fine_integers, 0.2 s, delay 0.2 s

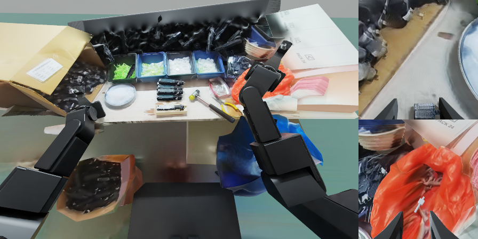R 624 -301 167, 67 -55 -50, -63 -77 -1, 28. L 575 407 16, 70 27 -66, 35 -94 -1, 41. Base. Camera 219 24 532, 50 0 -87, 0 -100 0
62390,-30068,16711,23205,-8362,13441,2763,57525,40710,1560,-26877,-4852,-12067,4149,0,0,0

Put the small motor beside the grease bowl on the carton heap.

62389,-30077,16698,23204,-8371,13437,2770,57511,40211,1311,-26966,-4926,-12031,2690,-19,17,-6
